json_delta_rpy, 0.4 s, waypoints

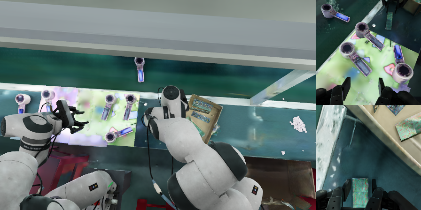R 435 -35 19, 0 -2 -100, -93 -36 1, 44. L 329 392 174, 29 -50 -82, -86 -50 0, 56. Camera 170 4 1181, 25 2 -97, 8 -100 0

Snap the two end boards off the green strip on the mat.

{"right": {"position": {"x": 1.2, "y": 2.4, "z": -8.7}, "rotation": {"roll": 0.7, "pitch": 0.0, "yaw": 0.0}, "grip": 0.50}, "left": {"position": {"x": 0.2, "y": 0.2, "z": 0.0}, "grip": 0.63}}
